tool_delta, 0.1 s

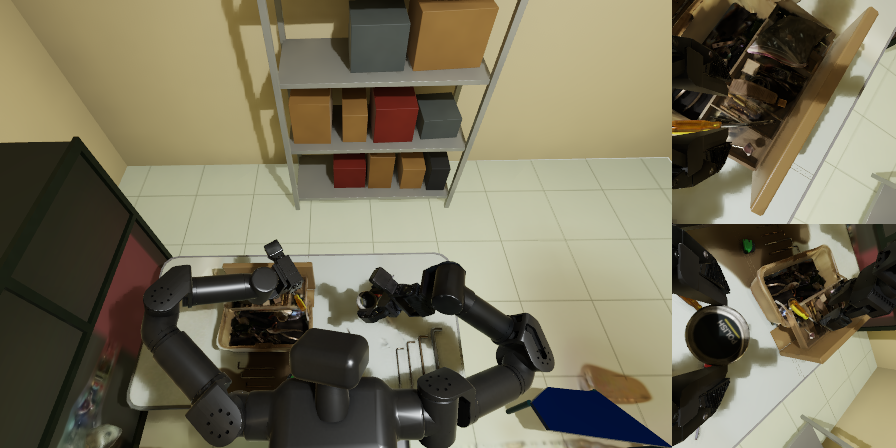R 71 1118 469, -56 77 32, 50 0 87, 68. L -200 1189 547, -17 96 21, 84 3 54, 40. Camera 1392, -2 82 57, 100 2 0

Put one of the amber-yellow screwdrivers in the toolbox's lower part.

R500500500500500500489 L494505499499498499501
